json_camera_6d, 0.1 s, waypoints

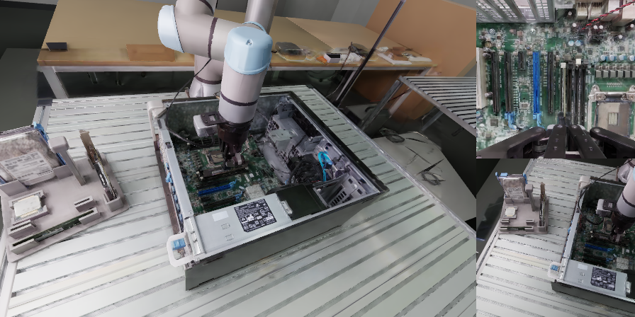R -30 19 562, -16 66 73, -39 -72 57, 1. Camera 500, 18 -66 -73
{"arm": {"position": [-0.030, 0.019, 0.562], "rotation": [-0.906, 0.191, -0.377, -0.390, -0.723, 0.570], "gripper": 0.001}}

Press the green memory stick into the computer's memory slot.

{"arm": {"position": [-0.030, 0.022, 0.566], "rotation": [-0.923, 0.266, -0.277, -0.381, -0.725, 0.573], "gripper": 0.000}}
